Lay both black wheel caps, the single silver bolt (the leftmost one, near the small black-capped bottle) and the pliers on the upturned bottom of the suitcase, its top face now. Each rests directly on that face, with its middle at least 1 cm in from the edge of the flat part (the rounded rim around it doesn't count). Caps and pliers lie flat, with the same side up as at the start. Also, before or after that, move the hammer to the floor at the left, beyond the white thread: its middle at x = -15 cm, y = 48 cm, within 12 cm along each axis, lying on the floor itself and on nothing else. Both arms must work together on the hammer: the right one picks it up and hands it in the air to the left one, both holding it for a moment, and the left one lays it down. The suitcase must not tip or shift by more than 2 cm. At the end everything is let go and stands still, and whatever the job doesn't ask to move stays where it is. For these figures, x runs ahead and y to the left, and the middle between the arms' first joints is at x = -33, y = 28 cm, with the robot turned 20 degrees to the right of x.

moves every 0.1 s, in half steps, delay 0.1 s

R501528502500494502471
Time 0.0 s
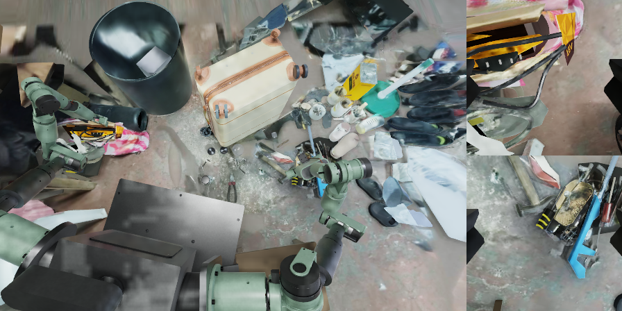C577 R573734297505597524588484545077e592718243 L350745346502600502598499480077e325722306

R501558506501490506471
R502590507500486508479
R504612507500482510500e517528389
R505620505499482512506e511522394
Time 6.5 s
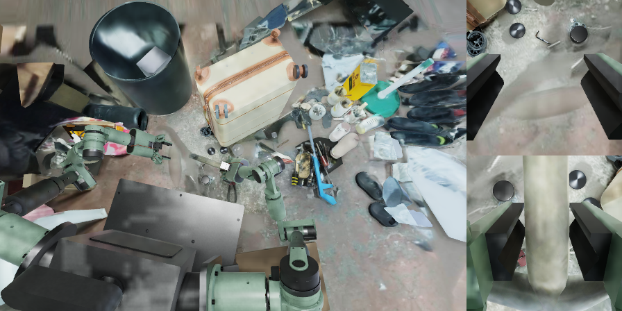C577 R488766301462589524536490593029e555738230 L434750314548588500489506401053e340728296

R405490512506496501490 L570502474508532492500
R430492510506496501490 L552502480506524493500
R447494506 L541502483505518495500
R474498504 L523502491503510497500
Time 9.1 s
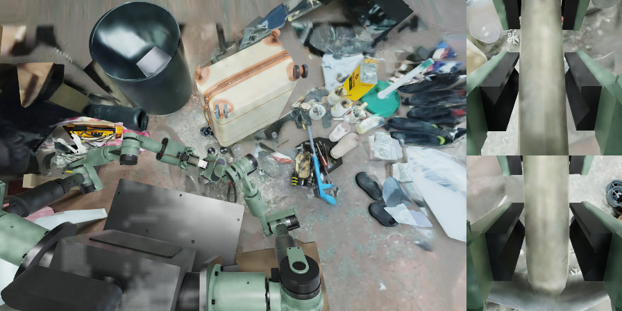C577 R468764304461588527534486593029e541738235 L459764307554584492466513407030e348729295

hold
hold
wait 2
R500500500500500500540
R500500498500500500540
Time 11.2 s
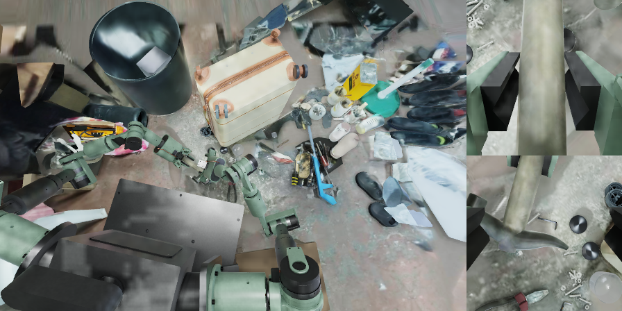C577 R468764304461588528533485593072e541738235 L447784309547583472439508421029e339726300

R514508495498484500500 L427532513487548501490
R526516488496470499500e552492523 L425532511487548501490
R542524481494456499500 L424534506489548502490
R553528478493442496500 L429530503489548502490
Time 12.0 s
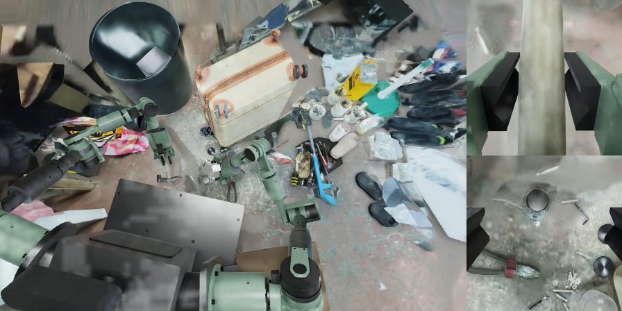C577 R482773296456589493469493595072e559731247 L414799310509577436401500487029e351713315

R555530476491438496500 L416532480500550502490
R555528478493440496500 L413532475500552502490
R555528476493440496500 L415530469500552502490
R557530477491440496500 L418530466500552502490
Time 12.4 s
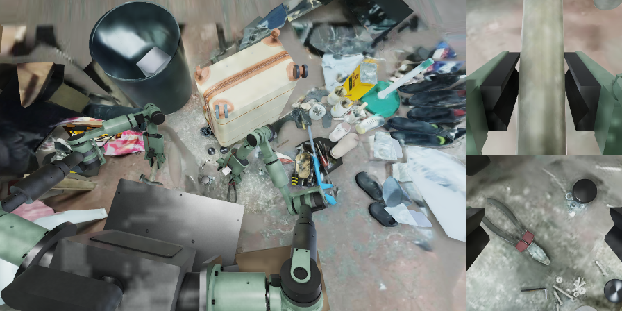C577 R494779290468589469428499569072e564724257 L396805306483577438404500526029e353713314

R555530478491440496500 L421532446500538502490
R553528478493438496500 L422534430500524502490
R544532478493438496500 L427534408498512500490
R534534477493440496500 L437532394
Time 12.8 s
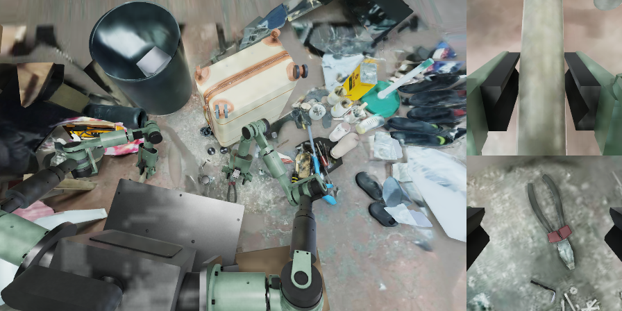C577 R507786285490588453404504528072e563719265 L381812294468577445413500550029e344720307

R519550472495454495500 L447530403e433540436
R506566468497466497500 L456530419e450532443
R485568470498482500500 L470532445
R470564472 L481534469
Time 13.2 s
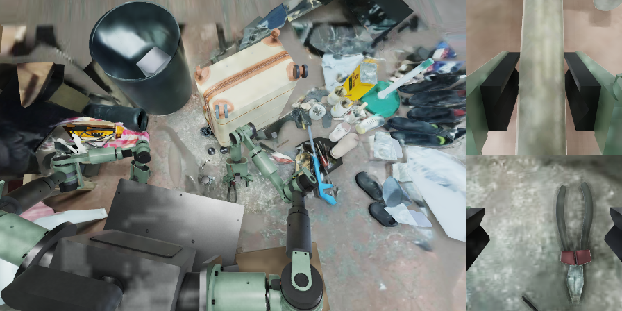C577 R510798279508586449400507496072e556719267 L371819274468576444414501550029e331727296

R470550478 L491528486
R475536484 L495522495
R485518492 L498512500
R497504497
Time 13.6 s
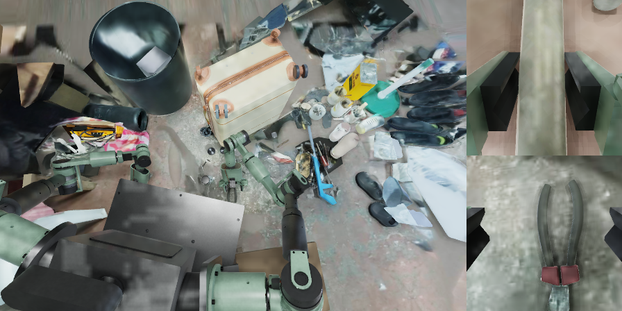C577 R504808275508586449400507496072e551723264 L369824273468577444414500550029e331729294

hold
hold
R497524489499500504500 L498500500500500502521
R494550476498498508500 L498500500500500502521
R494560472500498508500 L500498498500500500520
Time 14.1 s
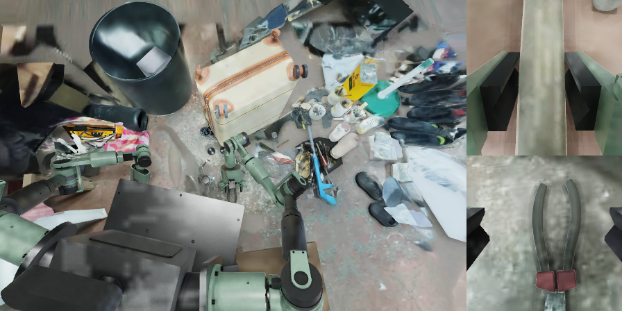C577 R504811274507586449400505495072e550724263 L369825272468576444414500550036e331729293

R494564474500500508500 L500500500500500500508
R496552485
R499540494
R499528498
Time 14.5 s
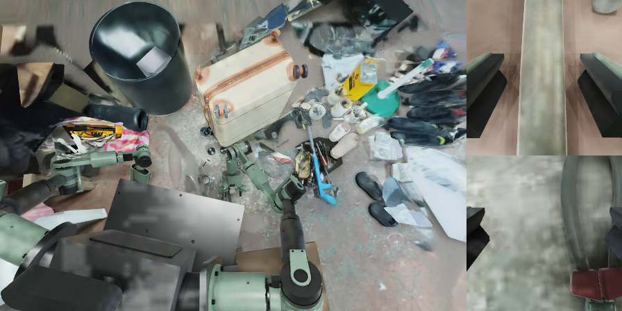C577 R503824269503586449400501495072e549727258 L369824272468576444414500550049e331729293

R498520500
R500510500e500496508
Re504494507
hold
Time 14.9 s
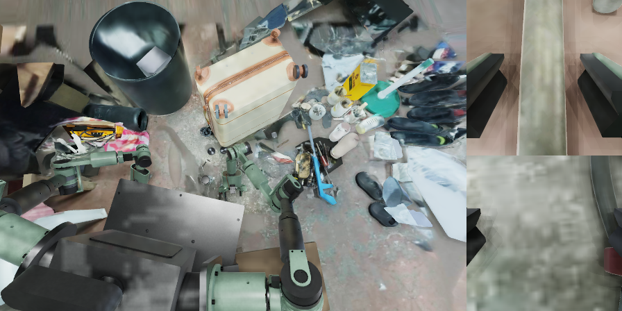C577 R503826269503586448400500494076e548727259 L369824272468576444414500550049e331729293

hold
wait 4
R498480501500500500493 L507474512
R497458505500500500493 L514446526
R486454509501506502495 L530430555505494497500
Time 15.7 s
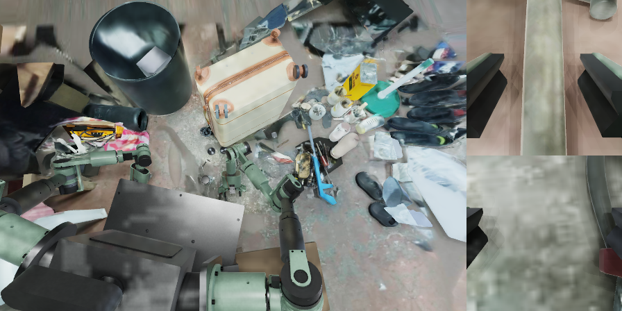C577 R502824269503586449400500493071e549726259 L370821273467576444414500551049e331728295

R470456513501512504500 L539422577509488496500
R453476515500516508500 L544430589514484493500
R442494517500520508500 L546442591516480494500
R454514512501516506500 L538456573512484495500
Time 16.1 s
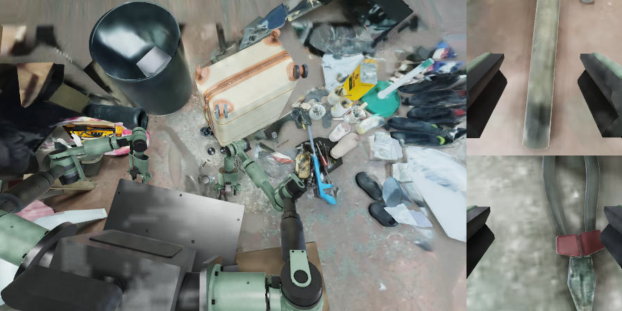C577 R495817272495586449400496504067e549726260 L378806290475581447409499541049e330723303

R465530508501510506500 L528466556508488494500
R483532504500506502500 L513482530505494497500
R496530501 L502496507
R498522500
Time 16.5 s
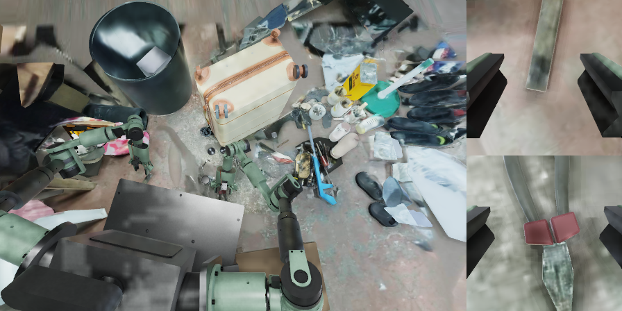C577 R489823274489586450401494512067e545726260 L383800300482584450406500535049e330719308

R498516500
R500508500
hold
hold
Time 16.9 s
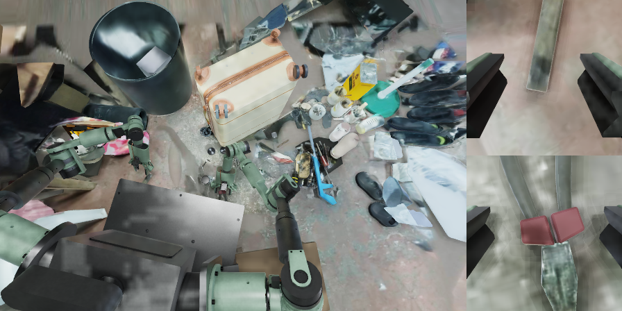C577 R489825274489586450401494512067e543726260 L383800299481584450406500535049e330719308

hold
R500500500500500500460
R500500500500500500460
R500500500500500500460
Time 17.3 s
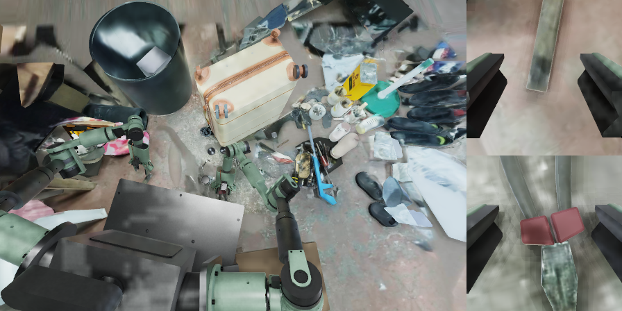C577 R489825274488586450401494512049e543726260 L383800299482584450406500535049e330719308

R500500500500500500461
R500500500500500500461
R500500500500500500461
hold
